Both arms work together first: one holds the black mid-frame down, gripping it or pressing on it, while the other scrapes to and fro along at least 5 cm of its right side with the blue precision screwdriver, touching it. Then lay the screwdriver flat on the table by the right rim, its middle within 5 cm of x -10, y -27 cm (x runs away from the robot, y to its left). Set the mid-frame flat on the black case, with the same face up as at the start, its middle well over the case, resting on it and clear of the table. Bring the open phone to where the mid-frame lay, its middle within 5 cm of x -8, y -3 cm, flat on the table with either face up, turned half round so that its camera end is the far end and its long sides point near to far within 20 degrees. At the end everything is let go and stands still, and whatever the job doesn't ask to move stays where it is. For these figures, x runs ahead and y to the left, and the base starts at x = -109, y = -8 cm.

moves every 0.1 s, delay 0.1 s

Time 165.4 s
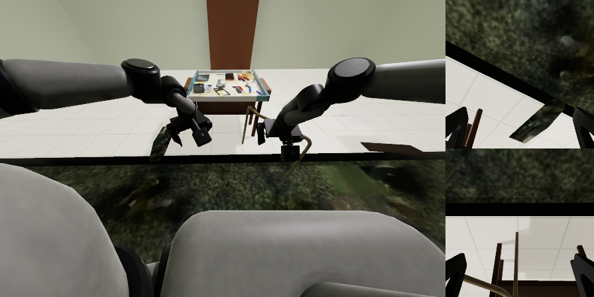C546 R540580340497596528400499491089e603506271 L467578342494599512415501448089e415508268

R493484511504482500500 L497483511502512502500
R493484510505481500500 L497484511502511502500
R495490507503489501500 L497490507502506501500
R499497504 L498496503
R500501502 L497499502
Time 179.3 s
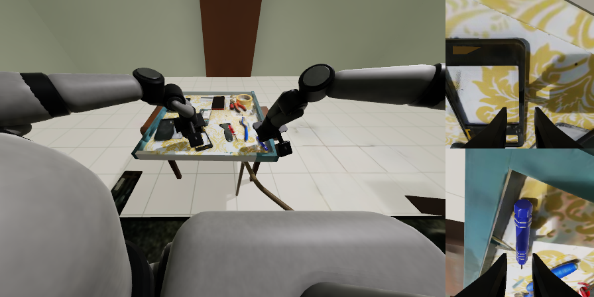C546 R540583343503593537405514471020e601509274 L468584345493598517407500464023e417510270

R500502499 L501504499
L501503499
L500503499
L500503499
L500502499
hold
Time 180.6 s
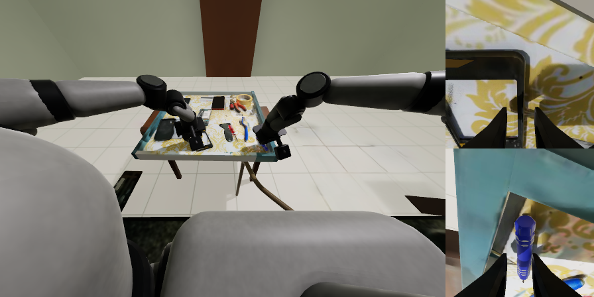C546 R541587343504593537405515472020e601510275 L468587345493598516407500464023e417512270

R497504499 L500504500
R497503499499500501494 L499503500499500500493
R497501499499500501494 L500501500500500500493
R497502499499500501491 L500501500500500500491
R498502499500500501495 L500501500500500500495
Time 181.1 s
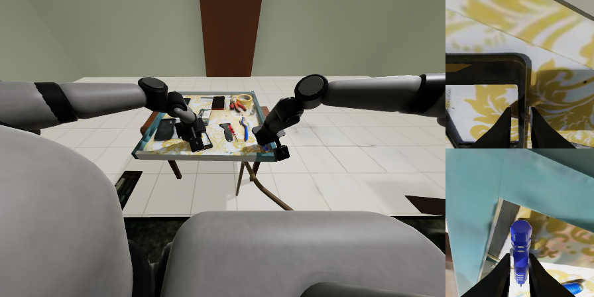C546 R540588343504593537405515472014e601511275 L468589345494598516407500464015e417512271

R499501499500500501487 L499501500500500500485
R499501499499500500488 L500501500500500500488
R499501498499500500490 L500499498499500500496
R500501498499500500490 L500499499499500500495
R499501498499500500490 L500499499500500500495
R498486499
R495471499499499501490
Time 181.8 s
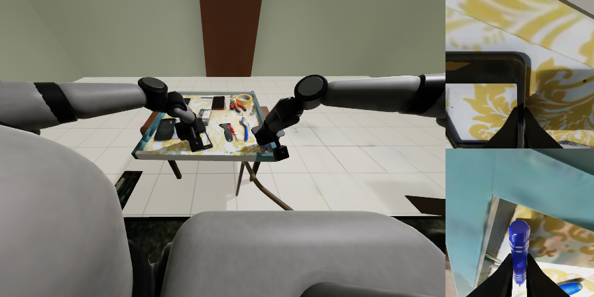C546 R539588343503593536405513472010e601511276 L468589345493598517407500464004e417512271

R496471502
R486474507498497504490
R477481503491495508490
R467485502489494511490
R465491500488493512490
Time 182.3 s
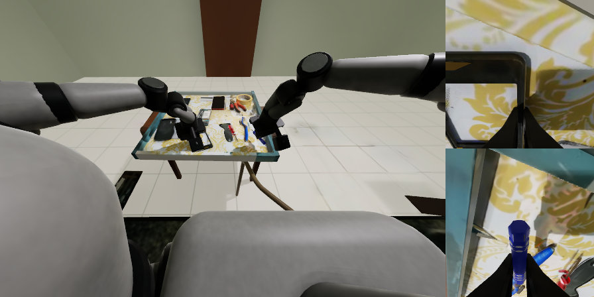C546 R531578342492597525406500466010e597509279 L468589345493598517407500464004e417512271

R466497499487493512490
R467498500486494512490
R466496499486495512490
R465495499487495513490
R464496499487495513490
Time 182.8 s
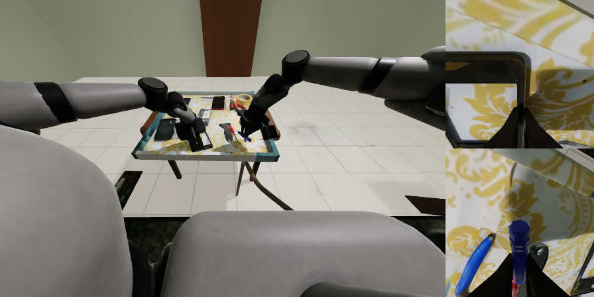C546 R518578342473596502411475461010e590514289 L468589345493598517407500464004e417512271

R465497499486496513490
R466498498486497512490
R468498498489497510490
R473498498491497508490
R483496499495498505490
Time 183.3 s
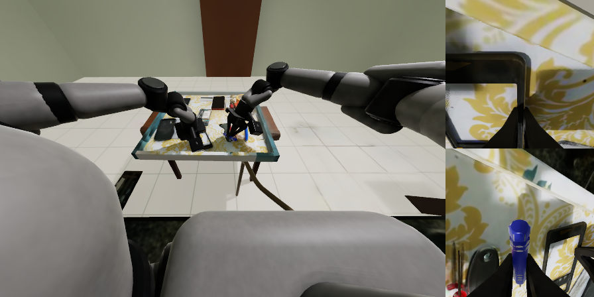C546 R504578342456587479420451465010e579522298 L468589345493598517407500464004e417512271

R488500500498500503490
R490502500
R490504500
R491502500500499502490
R492500501
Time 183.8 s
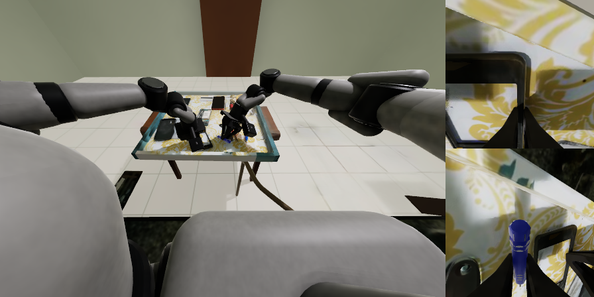C546 R499581341453585475422447467010e575525301 L468589345493598517407500464004e417512271

R493500501
R494500502
R494500502
R494500503
R495499503500501501490
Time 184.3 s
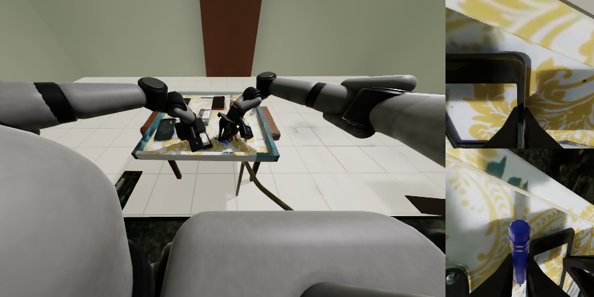C546 R496583340453584474423446466010e574527301 L468589345493598517407500464004e417512271

R497498503
R498497503
R498497502
R498496502
R499496502
R499497502
R499497501
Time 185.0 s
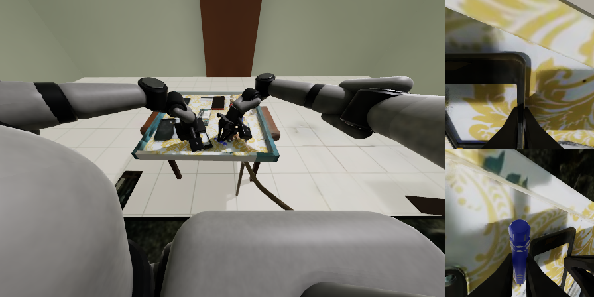C546 R496583341452584474423446467010e574528302 L468589345493598517407500464004e417512271

R499498501
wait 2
R498506498 L500500500
R496512496 L500502500
R493511493
R491506491
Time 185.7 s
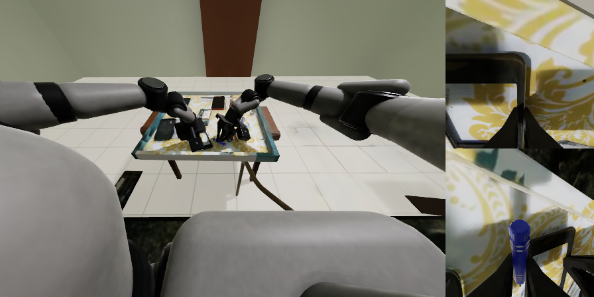C546 R493585340451583475423445467010e573529302 L468589345493598517407500464004e417512271

R492501498
R495500506
R493500512
R492500516
R491501517
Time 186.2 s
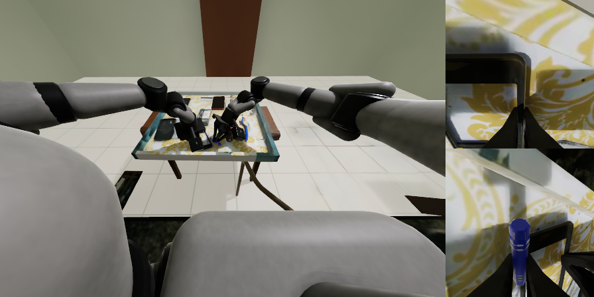C546 R490585343450583475423444469010e569530304 L467589345493598517407500463004e417512271

R492502516
R492503516
R492504516
R491504515
R490504512
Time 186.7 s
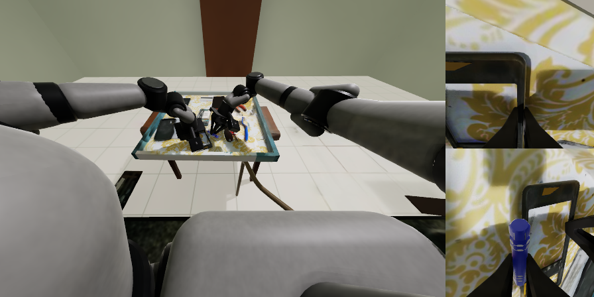C546 R487584354450583476423445468010e555531307 L467589345493598517407500463004e417512271

R492504508
R493499506
R499496500e481476498
R501495491e496478496 L501500498
R505498484 L501500498
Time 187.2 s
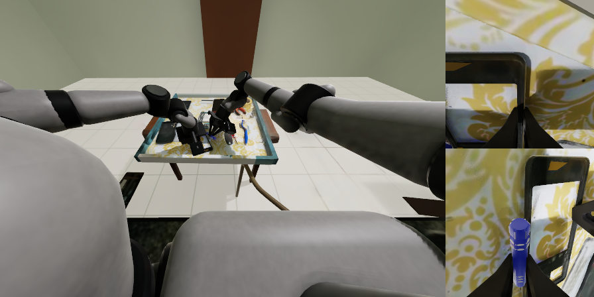C547 R484595357452583473424445466010e546533310 L467598345493598517408500461004e418519271

R508497483
R511496483
R511496484
R512499484
R514499485
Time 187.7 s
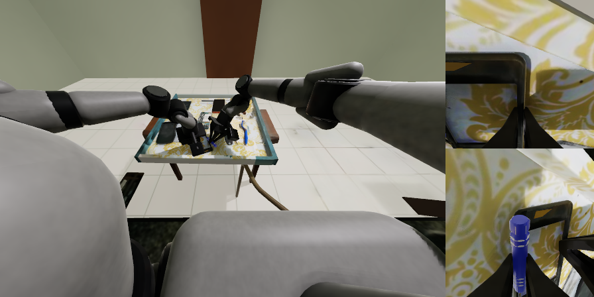C547 R485595347451582471425443466010e555527307 L467599345492598517408499461004e418519271

R516500486501502498490
R515500486
R513500490
R510500493
R505502502
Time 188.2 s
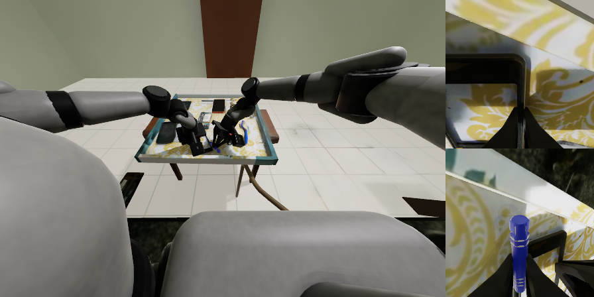C547 R490594339450582472425443466010e563523305 L467599345492598517408499461004e418519271

R501503508
R497503515
R493503514
R492503516
R492502516
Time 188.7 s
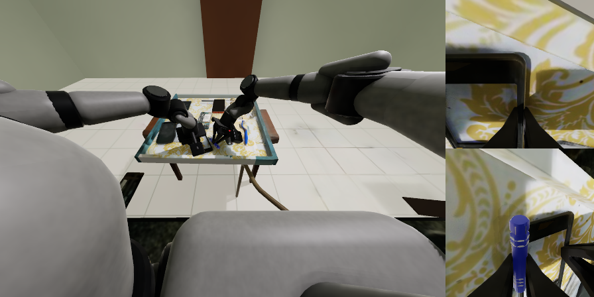C547 R488595347451583474424445467010e559524306 L467599345492598517408499461004e418519271

R492502515
R491502514
R491503513
R490504512
R491504507
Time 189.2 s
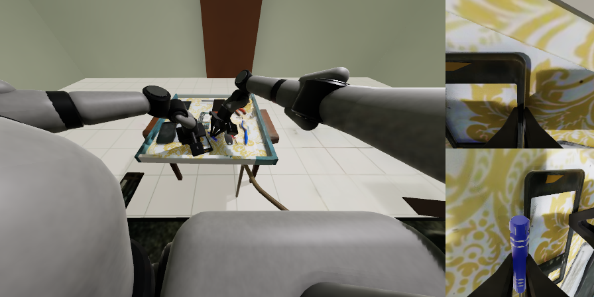C547 R485594357451584476423446466010e547530309 L467599345492598517408499461004e418519271

R492505502
R497506493e492496497
R502504488
R508500488
R509496486
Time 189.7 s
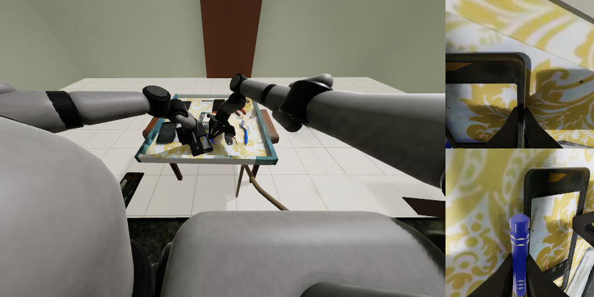C547 R484597355452583473423445467009e542531309 L467599345492598517408499461004e418519271

R510495485501500500493
R511495484501500500491
R513498484501500498493
R515499489502501498491
R512500494502501498490
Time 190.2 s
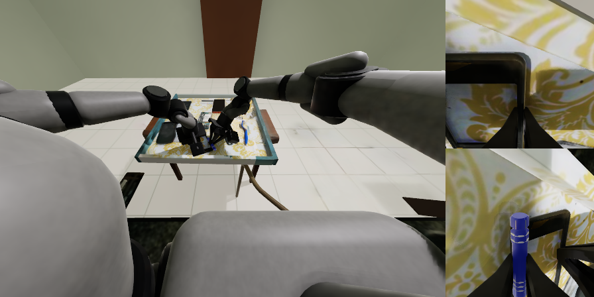C547 R486596345450582472425443466010e553523306 L467599345493598517408500461004e418519271

R510500494501501498490
R509501494
R509501494
R508501496
R508501496
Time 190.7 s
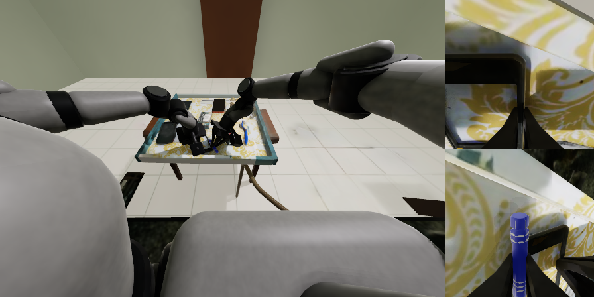C547 R488595342450582472425443466010e559520304 L467599345493598517408500461004e418519271

R507501497
R507501497
R507502496
R507502497
R506501500
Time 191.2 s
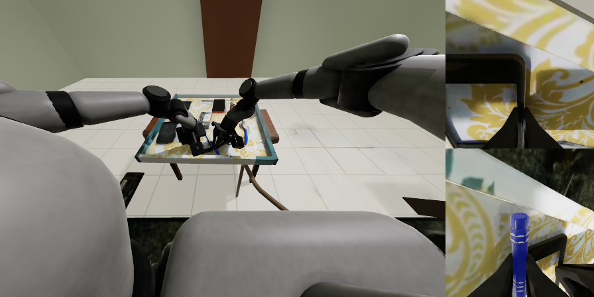C547 R489595339450582472425443466010e561518303 L467599345493598517408500461004e418519271

R505501502
R504501501
R504501501
R505501501
R504501501
R502501500
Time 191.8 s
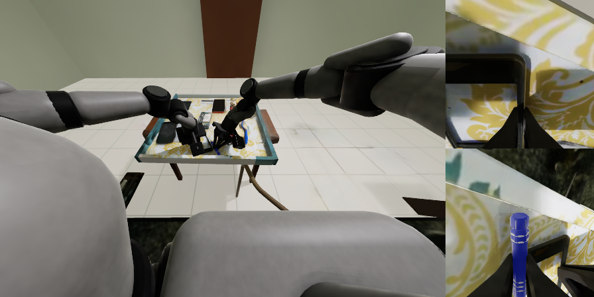C547 R490596339451583473424444466010e562518303 L467599345493598517408500461004e418519271

hold
hold
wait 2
R507486503
R514473506
R512476506
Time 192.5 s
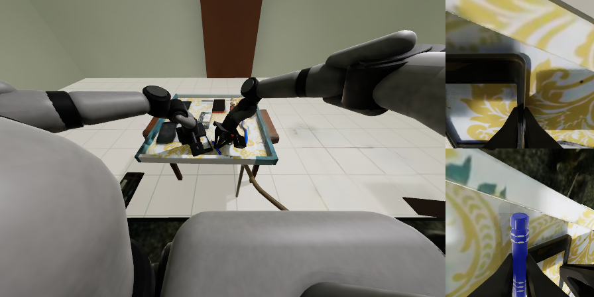C547 R493593339453584473423446466010e563515302 L467599345493598517408500461004e418519271

R517482508504505497490 L499487500
R526486507506509493490 L498475500
R536491510509511489490 L487468505500502500495
R533491513510512489490 L475465514502503501495
R527496507508510490490 L464476519502503501495
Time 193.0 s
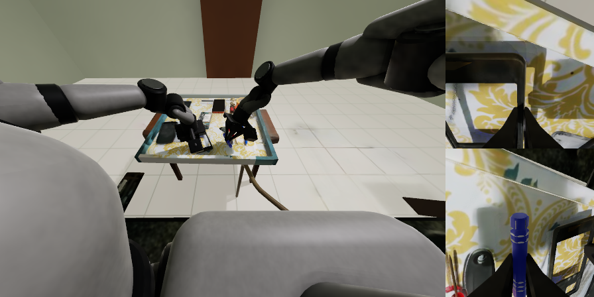C547 R504587343459590486414457472010e567506296 L466593345495599514406500465005e418518270

R523496506506509491490 L462487518502504501495
R519496505505507493490 L468492516502504501495
R520497505505508493490 L468494515501504501495
R521497505505509492490 L466493518501505501495
R519497505504508493490 L468493518502504501495
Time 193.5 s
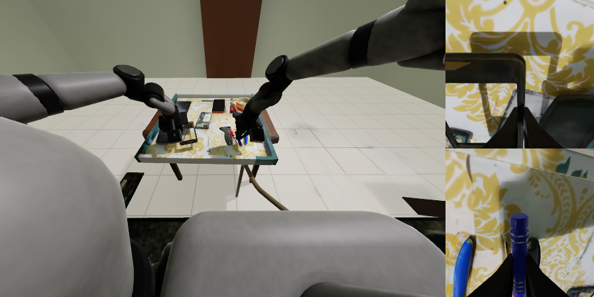C547 R515587346473596501405473482010e570498289 L450590352496599515404500472005e418518271

R518496506504507493490 L470495516502505501495
R520498505504508492490 L469495516501506501495
R519498504503508492490 L469494516501504501495
R519498504503508492490 L470495515501504501495
R520499505504509492490e505495493 L471496516501505501495
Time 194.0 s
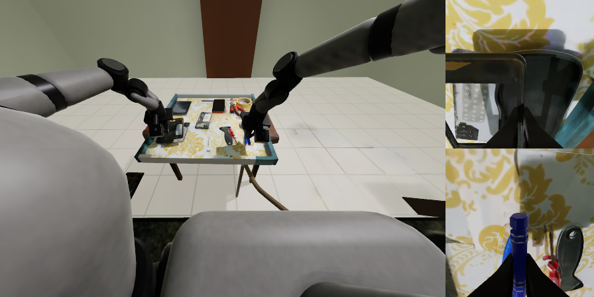C547 R526587348489599510401489496010e571494284 L434589361497599516402500481005e419523276

R518500504503507493490e505497495 L473497514501504501495
R513506503502506495490 L483502508
R509512502501504496490 L490505505
R508516500500503496490 L490505504501501500495
R503510501 L491500503
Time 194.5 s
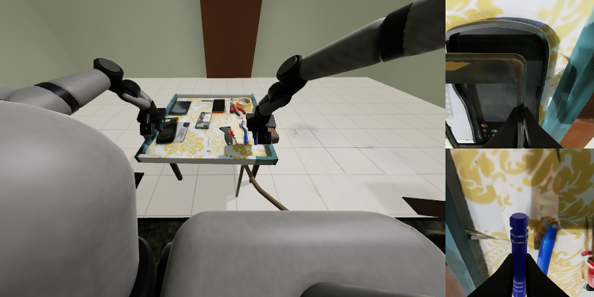C547 R533590350500599515400499507010e572493283 L426593365498599517401501486005e420528281

R499510498 L493498502
R498510498 L495498502
R498511498 L495497503e502493500
R498509499 L496497502e502492500
R497507500 L495494504
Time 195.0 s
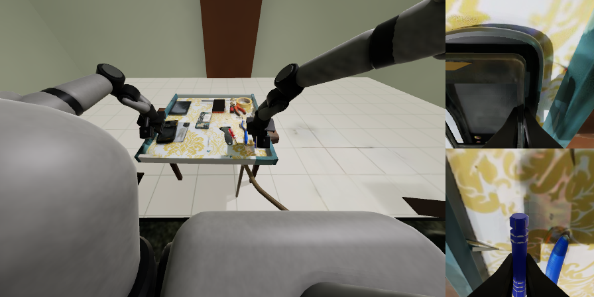C547 R534594350502599515400500508010e571495285 L425596364499599516401502487005e420530282

R497507500 L495493505
R497507500 L495494504
R497507499 L495495504
R497504500 L495494504
R497502500 L495495503
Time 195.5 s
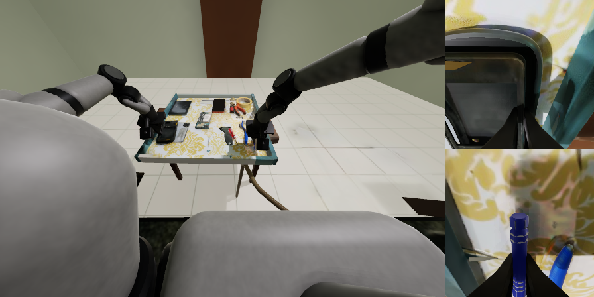C547 R534597350502599515400501508010e571496286 L425596364499599516401501487004e420530282

R497501499 L494495503
R497501499 L494495503
R497501500 L495494503
R497501499 L495494503
L496495503
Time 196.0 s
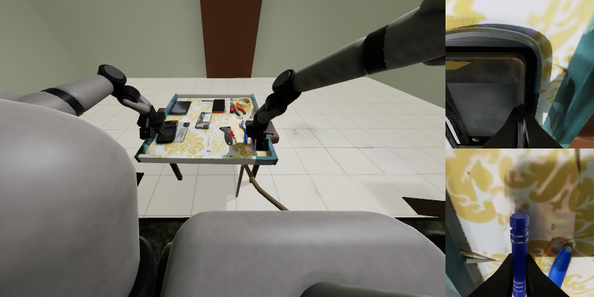C547 R534597350501599515400500507010e571496286 L425596364499599516401501486004e420530282

L497495503
L499496502
L499496501
L499498500
L500498500
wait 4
R500500500500500500514 L500499500500500500514
R500500500500500500512 L500499500500500500508
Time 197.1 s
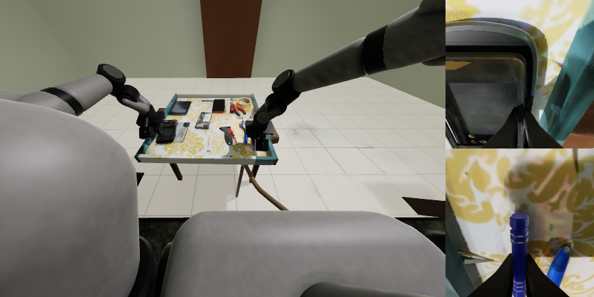C547 R533597350501599515400500507010e571496286 L424596365498598517401501486005e420530282

R500500500500500500511 L500499500500500500506
R502497502
R502497502
R502497502
R501498501
R501487501 L501487500
R501476501 L502475501
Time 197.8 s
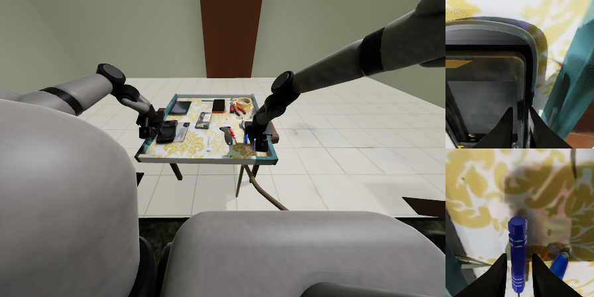C547 R533598349501599514400500506021e571496286 L424595365498598517401500486013e420529282

R503469500 L516471507501502500500
R503468500 L527478511
R504476499 L531488510500503499500
R505479497500501500540 L530494513501504499540
R506479494500501500540 L530498516502504499540
